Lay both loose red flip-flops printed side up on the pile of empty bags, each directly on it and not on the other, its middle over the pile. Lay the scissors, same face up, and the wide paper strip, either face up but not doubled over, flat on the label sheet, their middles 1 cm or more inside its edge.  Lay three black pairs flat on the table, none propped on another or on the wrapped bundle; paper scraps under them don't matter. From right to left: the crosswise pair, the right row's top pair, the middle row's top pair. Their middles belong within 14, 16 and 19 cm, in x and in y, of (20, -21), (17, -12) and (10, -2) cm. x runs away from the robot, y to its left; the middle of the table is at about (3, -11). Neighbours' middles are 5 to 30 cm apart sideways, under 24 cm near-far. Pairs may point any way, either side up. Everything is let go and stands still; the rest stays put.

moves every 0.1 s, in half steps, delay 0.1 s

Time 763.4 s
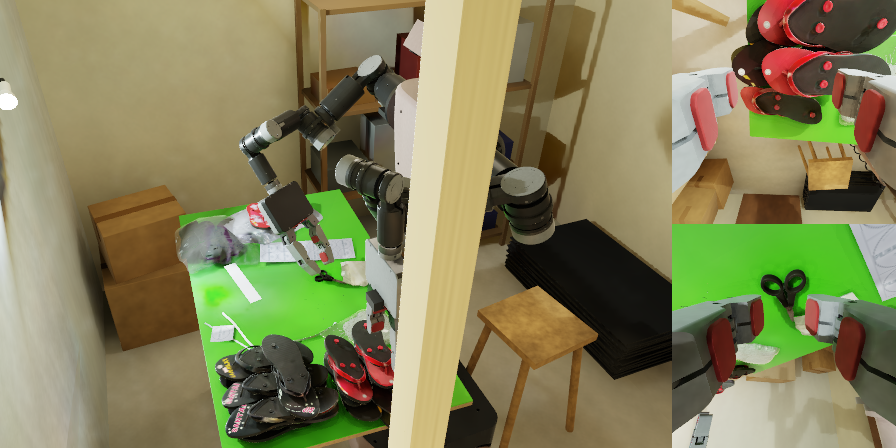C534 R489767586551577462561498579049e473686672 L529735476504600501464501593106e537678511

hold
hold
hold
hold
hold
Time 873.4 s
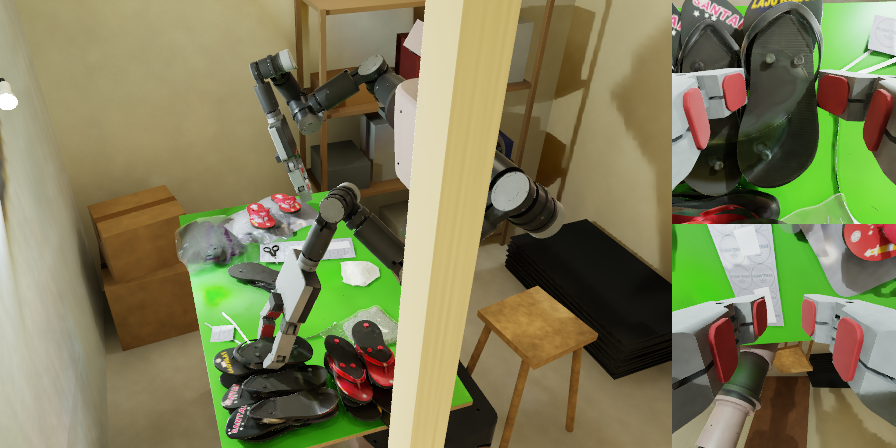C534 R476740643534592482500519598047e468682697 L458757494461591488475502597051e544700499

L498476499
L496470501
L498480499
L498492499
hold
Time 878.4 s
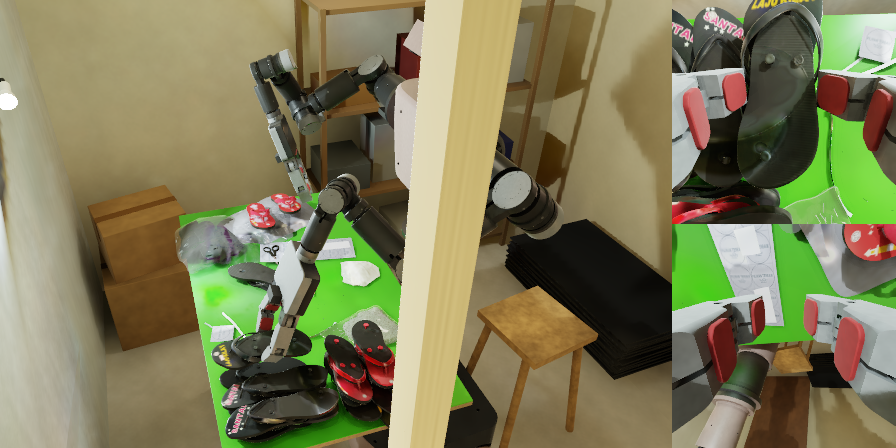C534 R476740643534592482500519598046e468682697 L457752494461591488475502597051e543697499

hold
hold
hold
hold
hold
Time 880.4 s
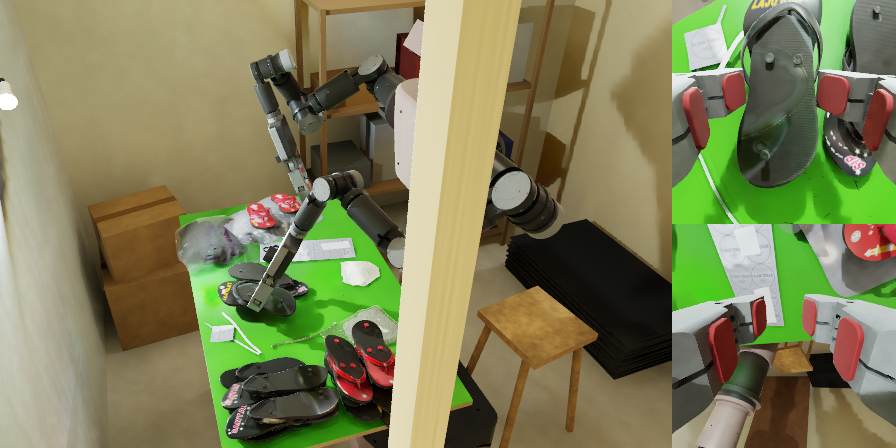C534 R476740643534592482500519598048e468682697 L447764551457589511527501596051e540695510

hold
hold
R500500500500500500505
hold
hold
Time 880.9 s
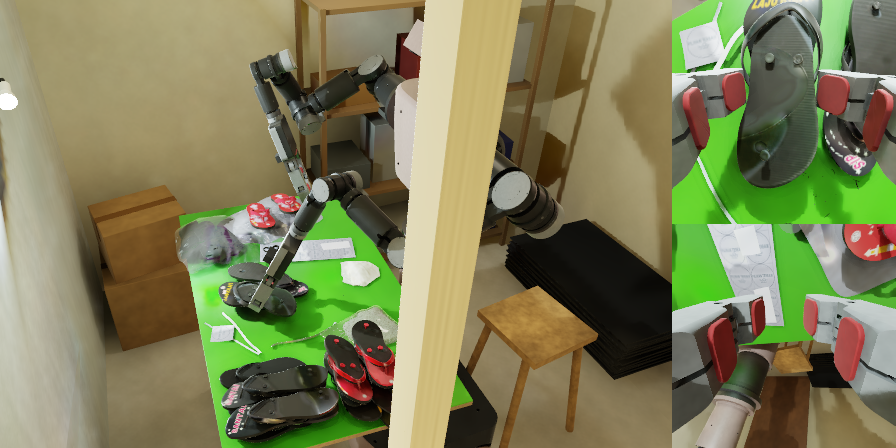C534 R476740643534592482500519598043e468682697 L447764551457590511527501596051e540695510

hold
hold
hold
hold
hold
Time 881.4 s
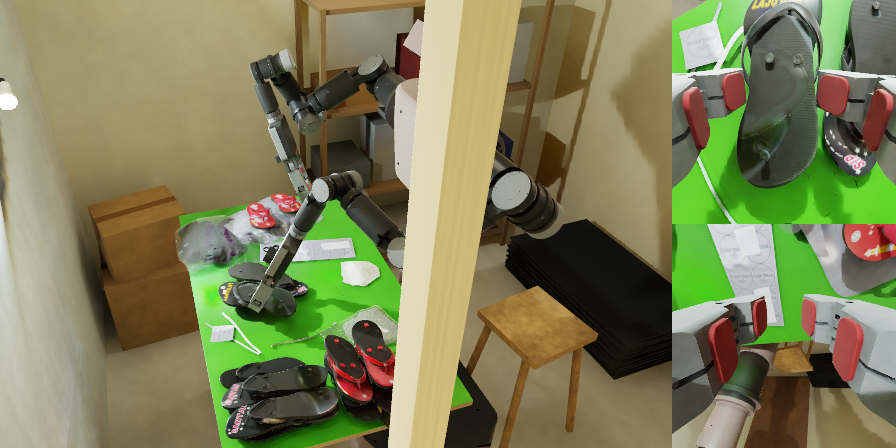C534 R476740643534592482500519598048e468682697 L447764551457590511527501596051e540695510

hold
hold
hold
hold
hold
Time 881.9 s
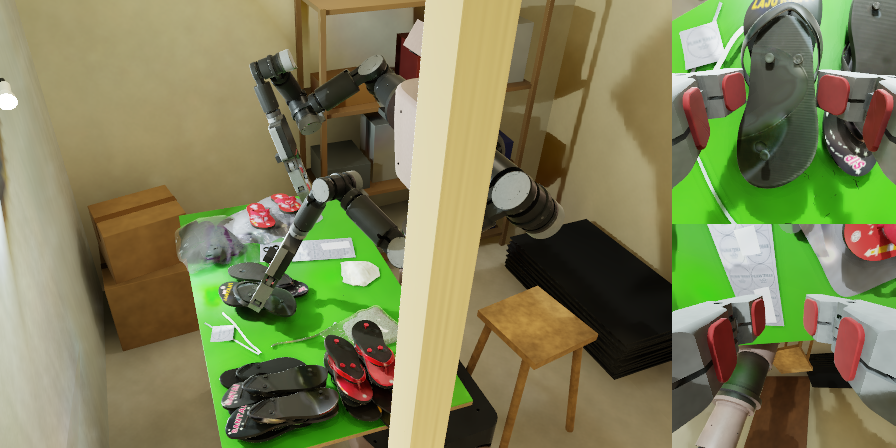C534 R476740643534592482500519598045e468682697 L447764551457590511527501596051e540695510

hold
hold
hold
hold
hold
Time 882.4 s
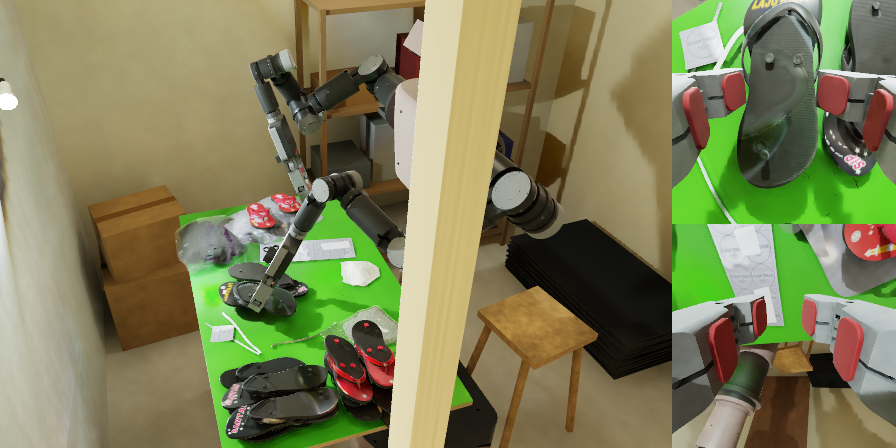C534 R476740643534592482500519598045e468682697 L447764551457590511527501596051e540695510

hold
hold
hold
hold
L501512498
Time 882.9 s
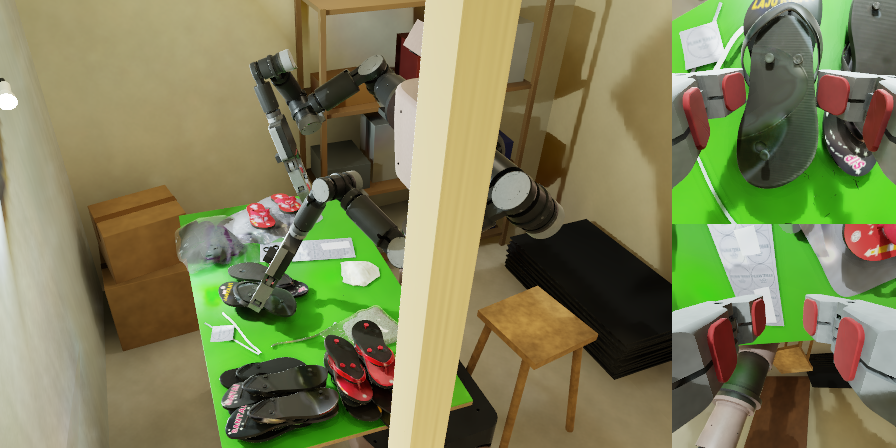C534 R476740643534592482500519598048e468682697 L447764551457590511527501596051e540695510

L503524499
L502528501500498500490
L502528501
L502520501
L501508498500500500540
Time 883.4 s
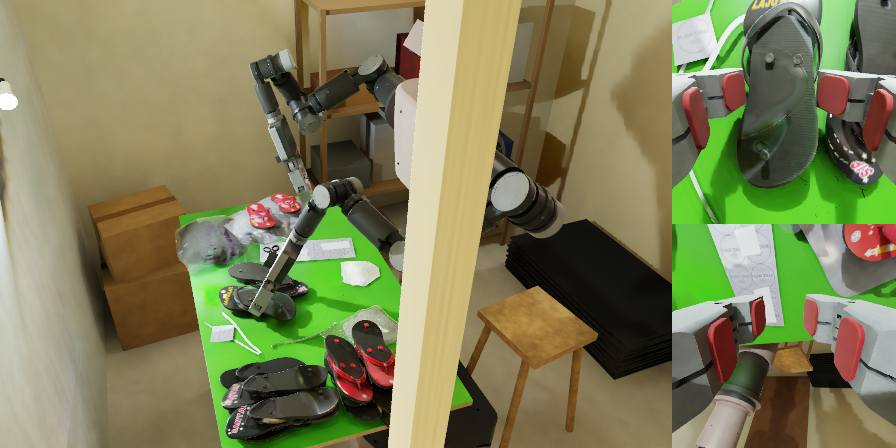C534 R476740643534592482500519598043e468682697 L447770551456589511526501596051e541697510

L500500500500500500540
L500500500500500500540
L500500500500500500510
L500500500500500500507
hold
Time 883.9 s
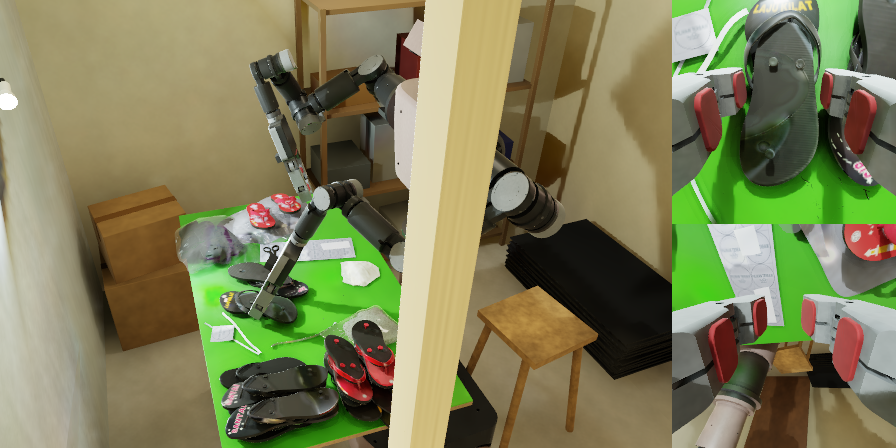C534 R476740643534592482500519598048e468682697 L447770551456589511526501596088e541698510

hold
hold
hold
hold
hold
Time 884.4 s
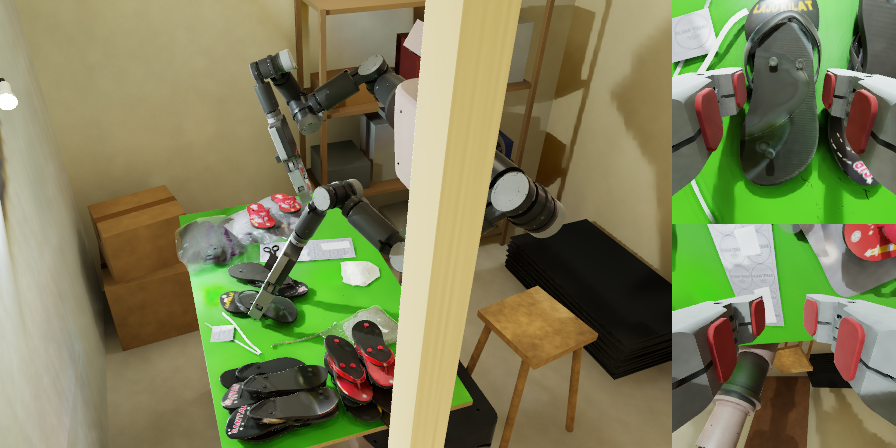C534 R476740643534592482500519598046e468682697 L447770551456589511526501596087e541698510

hold
hold
hold
hold
hold
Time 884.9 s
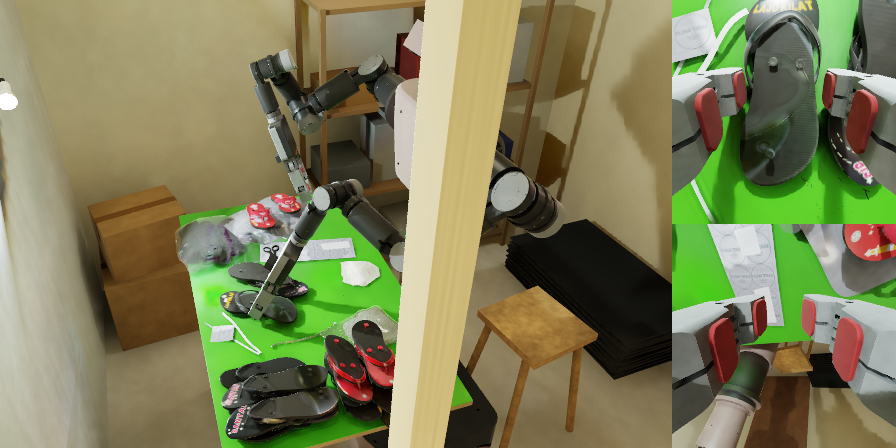C534 R476740643534592482500519598046e468682697 L447770551456589511526501596087e541698510

hold
hold
hold
hold
hold
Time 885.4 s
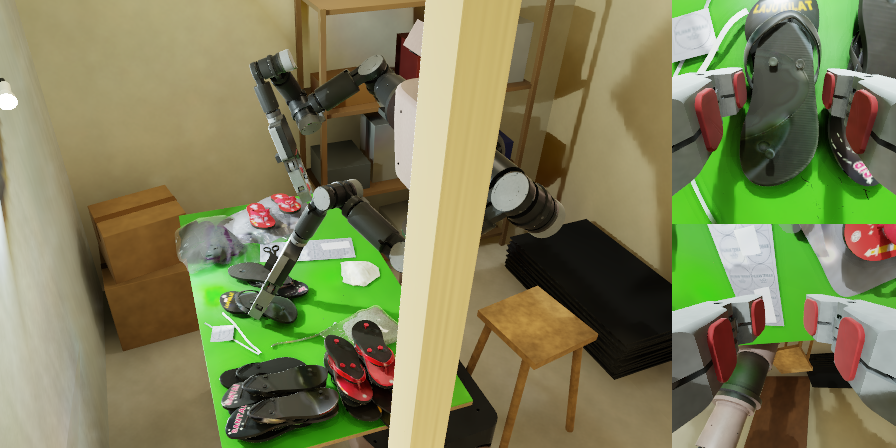C534 R476740643534592482500519598046e468682697 L447770551456589511526501596087e541698510

hold
hold
hold
hold
hold
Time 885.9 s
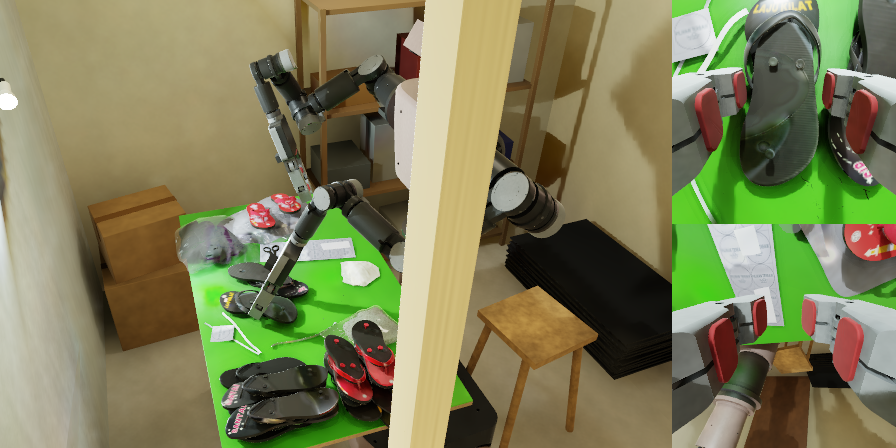C534 R476740643534592482500519598045e468682697 L447770551456589511526501596087e541698510

hold
hold
hold
hold
hold
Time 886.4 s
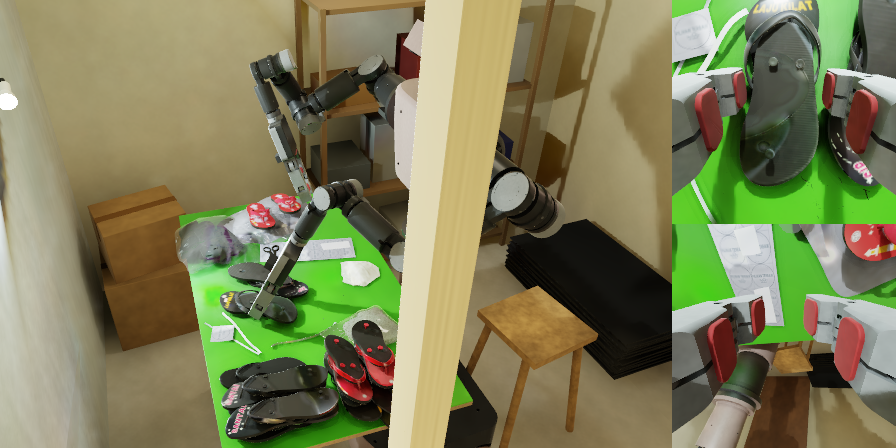C534 R476740643534592482500519598047e468682697 L447770551456589511526501596087e541698510

hold
hold
hold
hold
hold
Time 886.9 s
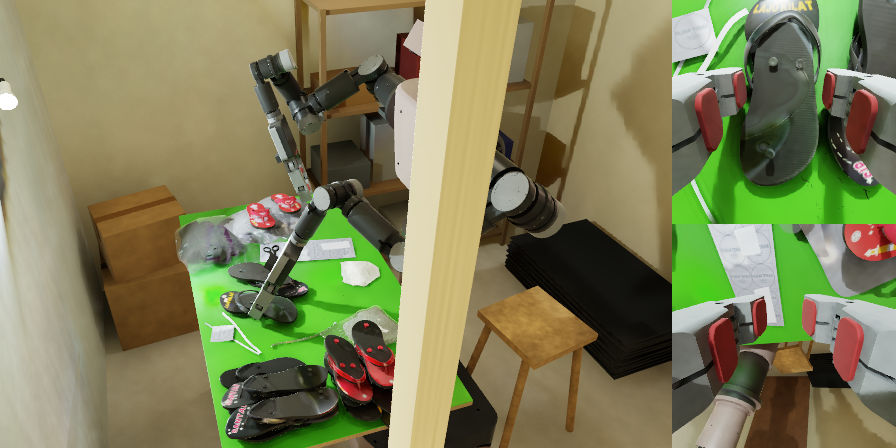C534 R476740643534592482500519598044e468682697 L447770551456589511526501596087e541698510

hold
hold
hold
hold
hold
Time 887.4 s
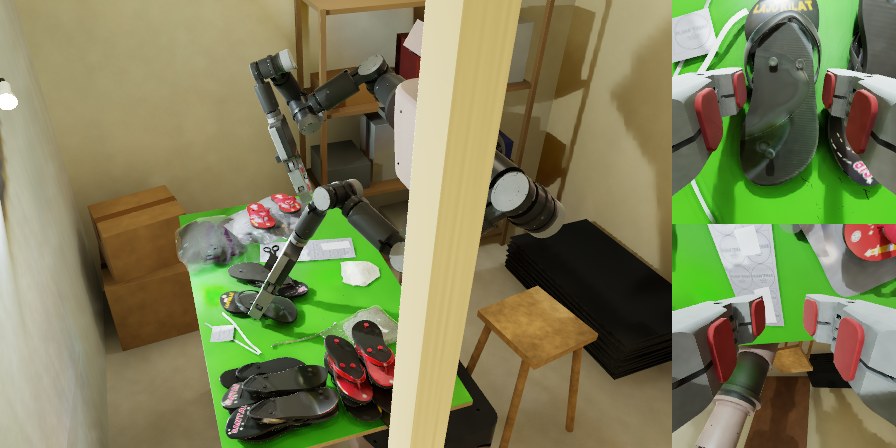C534 R476740643534592482500519598047e468682697 L447770551456589511526501596087e541698510

hold
L503490499
L504478499
L502470501
L502470501
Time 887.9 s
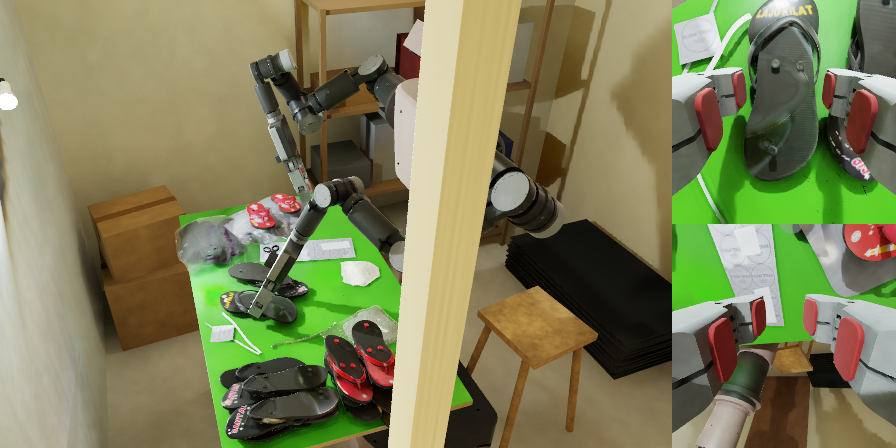C534 R476740643534592482500519598043e468682697 L448766550456589510526502596087e541697510

L500482500
L502482501500500500489
L503474499500500500489
L502470501500500500506
L502476501
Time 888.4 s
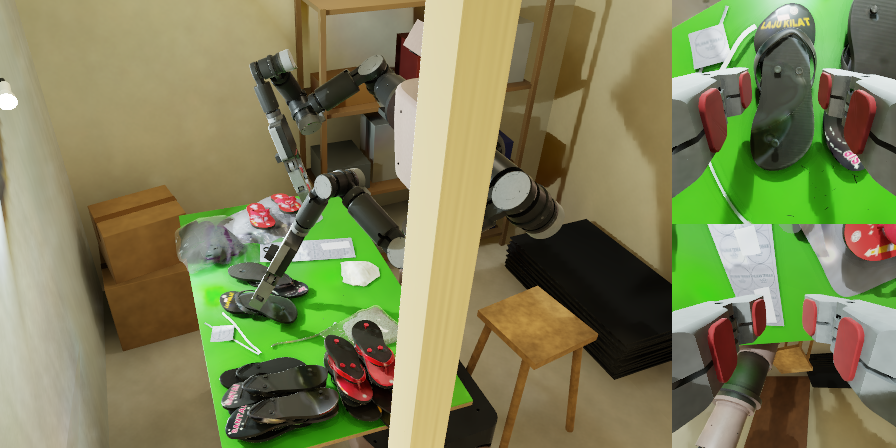C534 R476740643534592482500519598048e468682697 L448760550456589510526502596077e539694510

L500488500
hold
hold
hold
hold
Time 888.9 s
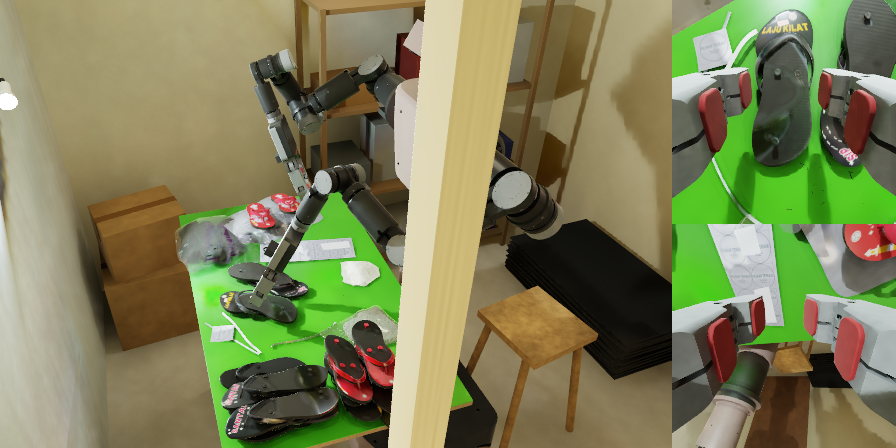C534 R476740643534592482500519598044e468682697 L448759550456589510526502596077e539693510

hold
hold
hold
hold
L497498456496494501500e503508491
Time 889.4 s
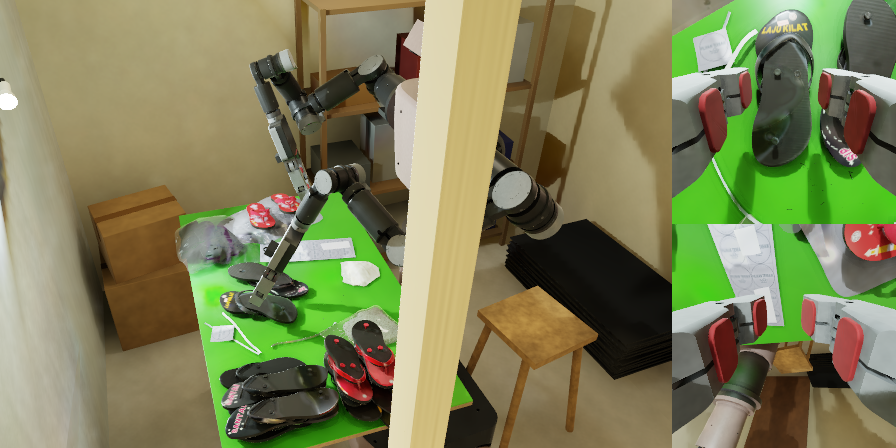C534 R476740643534592482500519598047e468682697 L448759550456589510526502596077e540694508

L497490346487480502500e512520466
L518482225478462501500e524532441
L560480162474448495500e532534431
L548488300487468495500e519516460
L559488339489472496500e518514468
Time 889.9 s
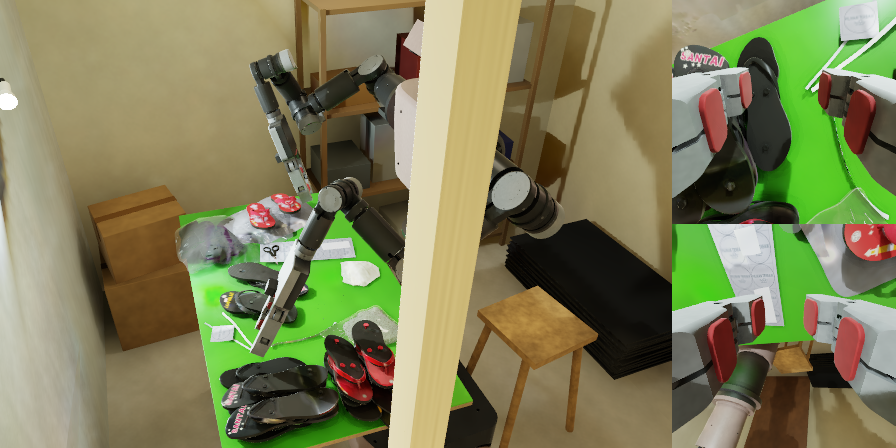C534 R476740643534592482500519598046e468682697 L455754493459590483498517598077e544699498

L567488348489472496500e517514470
L539494416494484498500e511506483
L507498488
hold
hold
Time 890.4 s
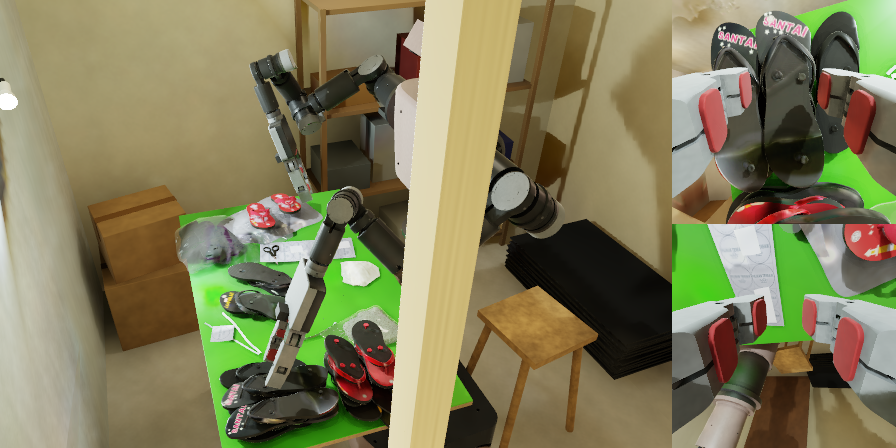C534 R476740643534592482500519598044e468682697 L464753474463589474487522597077e546701494

hold
hold
hold
hold
hold
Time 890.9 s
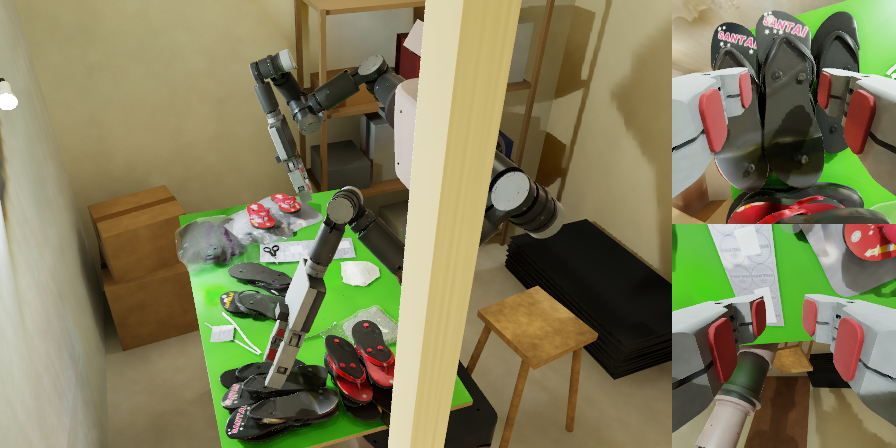C534 R476740643534592482500519598048e468682697 L464753474463589474487522597077e546701494

hold
hold
hold
hold
hold
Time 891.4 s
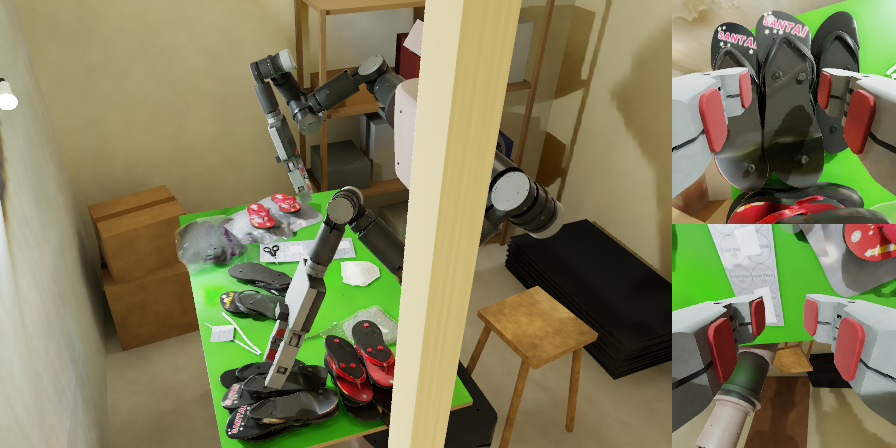C534 R476740643534592482500519598044e468682697 L464753474463589474487522597077e546701494

hold
L499512497
L498524495
L499530496
R500500500500500500505 L501520498
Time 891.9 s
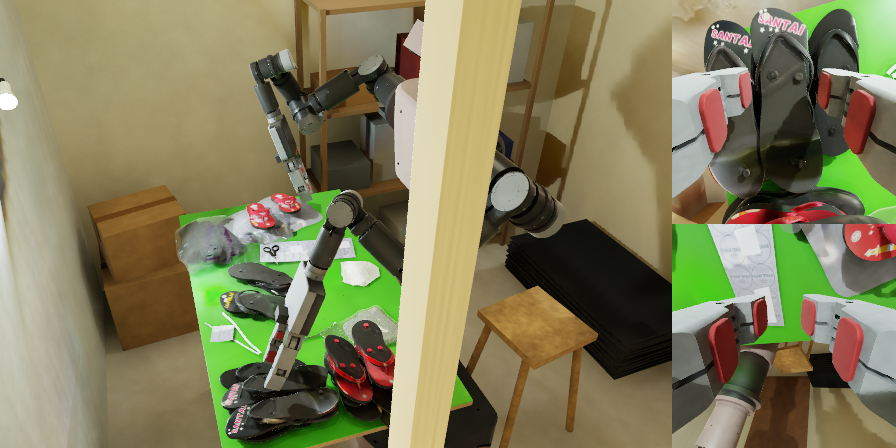C534 R476740643534592482500519598047e468682697 L463757474462589475487522597077e547703494

L502520501
L502524501
L504530501
L504518501
L500506500501500498460
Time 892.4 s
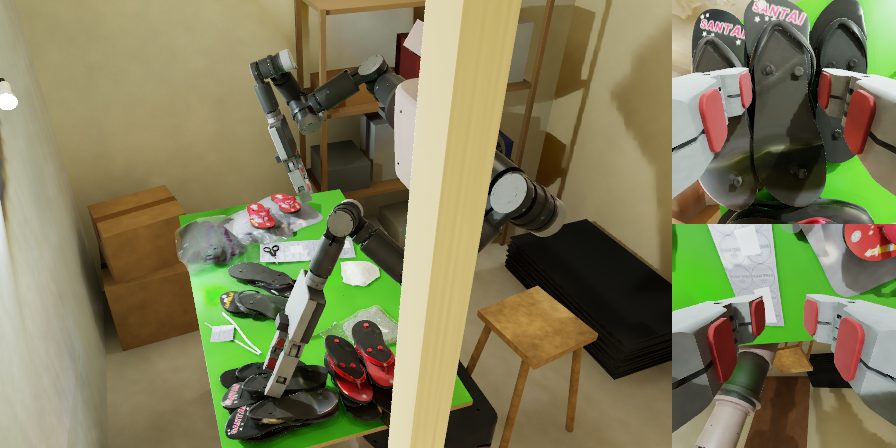C534 R476740643534592482500519598046e468682697 L463761474462589474487522597077e549705494

L498506499501500498460
L491502497501500498460
L484500496500500500473
L485496494500500500476
L489496496500500500476
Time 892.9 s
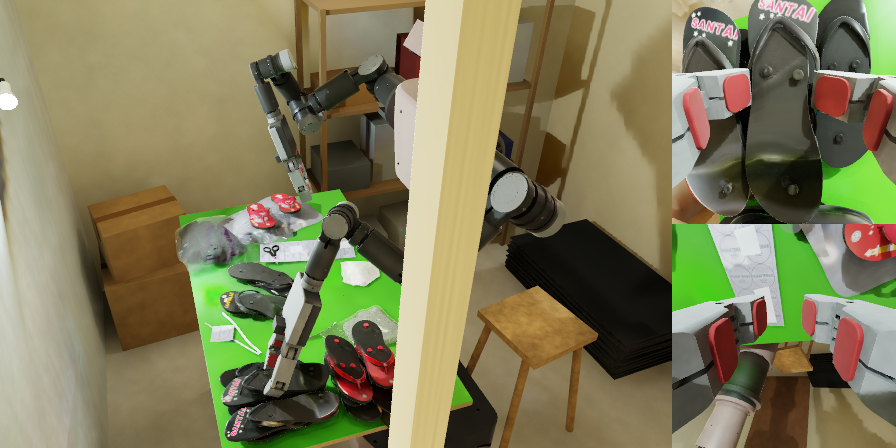C534 R476740643534592482500519598045e468682697 L461762473464590475488522597034e548703494

L491484497500500500476
L496474499
L496470499
L496480501
L496480501
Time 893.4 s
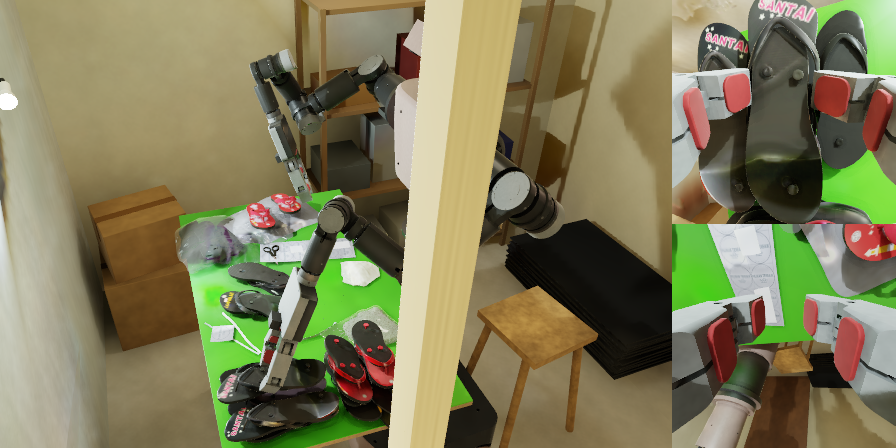C534 R476740643534592482500519598048e468682697 L459757472463590475488522597034e546700493

L498474499
L496470499
L496480499
L498492499
hold
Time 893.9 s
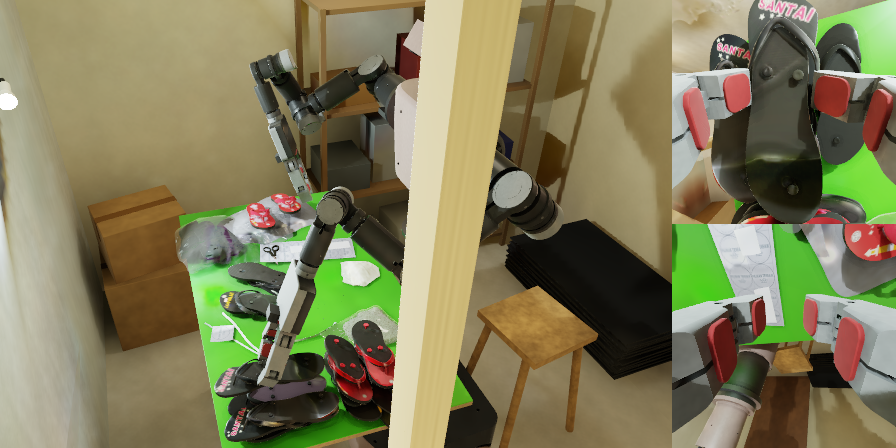C534 R476740643534592482500519598043e468682697 L459752472463590475488522597034e544697493

hold
hold
hold
hold
hold
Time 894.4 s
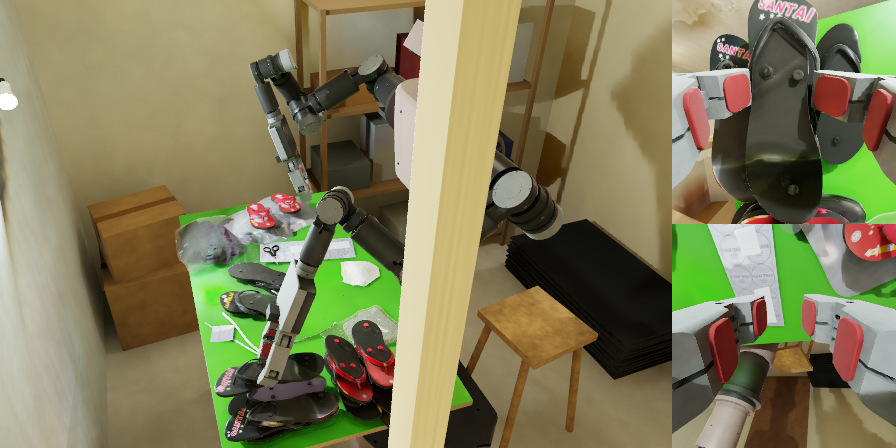C534 R476740643534592482500519598048e468682697 L459752472463590475488522597034e544697493

hold
hold
hold
hold
hold
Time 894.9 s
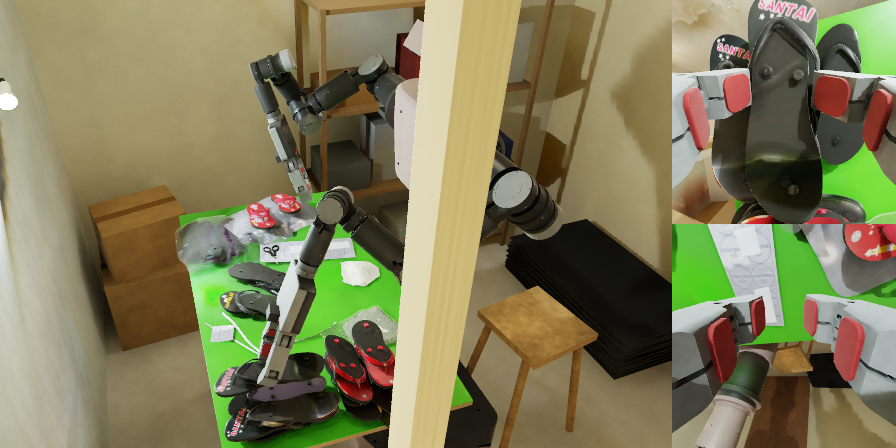C534 R476740643534592482500519598044e468682697 L459752472463590475488522597034e544697493

hold
hold
hold
hold
hold
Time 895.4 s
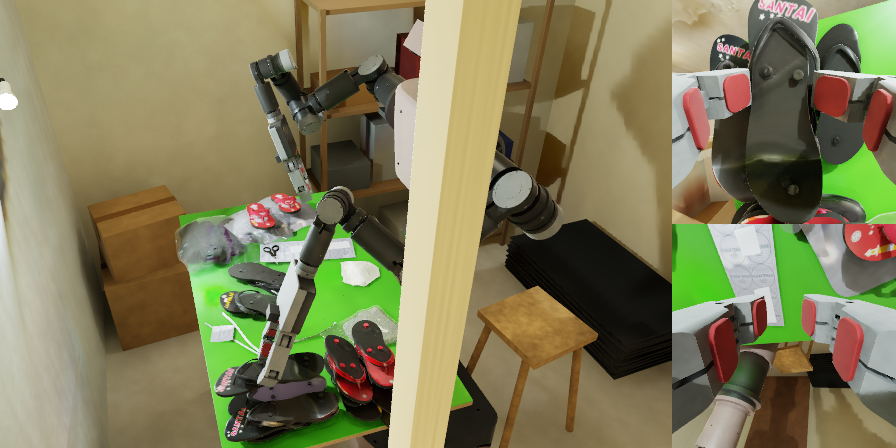C534 R476740643534592482500519598048e468682697 L459752472463590475488522597034e544697493

hold
hold
hold
hold
hold
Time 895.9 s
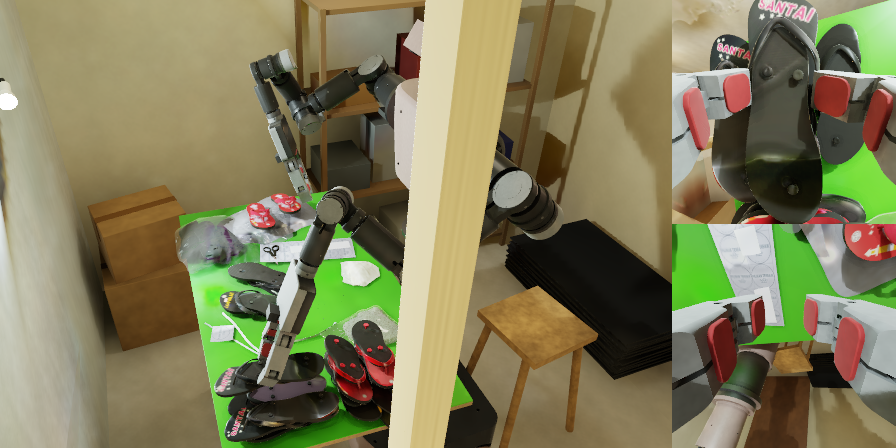C534 R476740643534592482500519598045e468682697 L459752472463590475488522597034e544697493

hold
hold
hold
hold
hold
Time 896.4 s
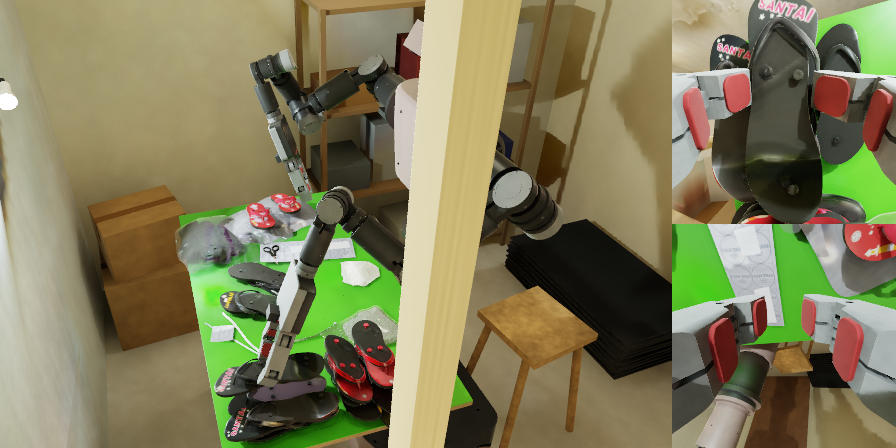C534 R476740643534592482500519598047e468682697 L459752472463590475488522597034e544697493

hold
hold
hold
hold
hold
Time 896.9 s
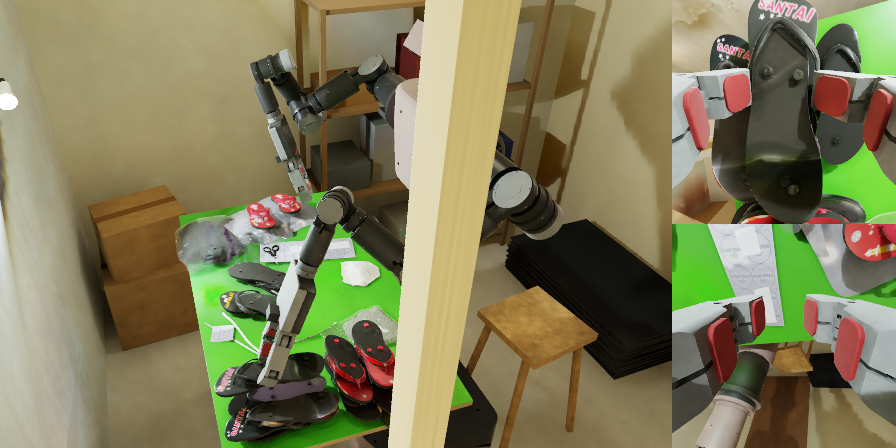C534 R476740643534592482500519598047e468682697 L459752472463590475488522597034e544697493

hold
hold
hold
hold
hold
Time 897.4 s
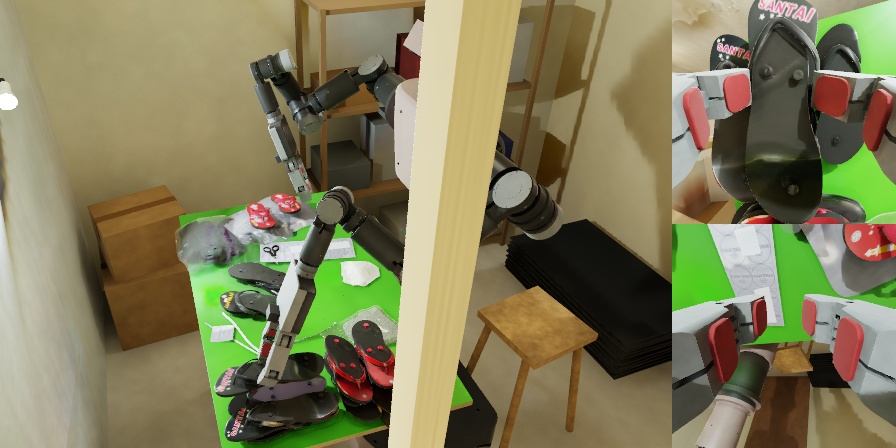C534 R476740643534592482500519598044e468682697 L459752472463590475488522597034e544697493

hold
hold
hold
hold
hold
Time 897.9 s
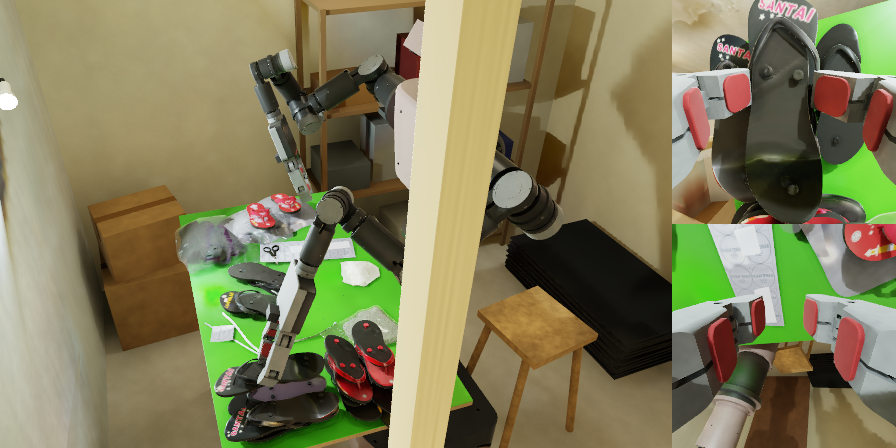C534 R476740643534592482500519598047e468682697 L459752472463590475488522597034e544697493

hold
hold
hold
hold
hold
